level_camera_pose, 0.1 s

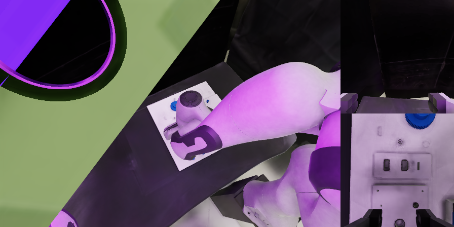R 68 723 292, 2 100 3, 89 -3 46, 38. L -303 318 118, -48 53 70, 83 2 56, 78. Camera 813, 0 89 46, 100 0 0
R517681323502600503589497546038 L424580280452553570583502556078

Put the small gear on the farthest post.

R525682300500600501589500545040
